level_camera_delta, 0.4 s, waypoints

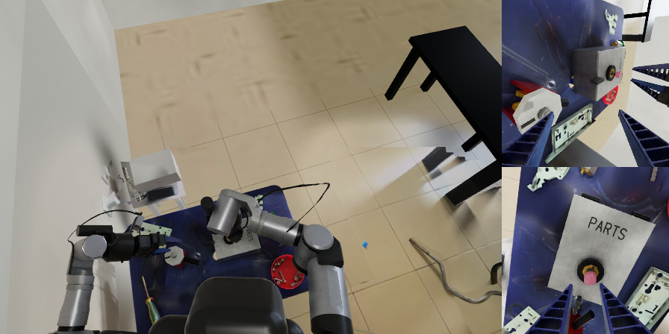R -61 1117 312, 5 99 12, 59 7 -80, 35. L -262 1115 261, 74 63 23, 60 -78 19, 83. Camera 1272, 1 89 46, 100 -1 0

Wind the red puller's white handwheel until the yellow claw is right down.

R509477511517468490501 L503501504501507501501
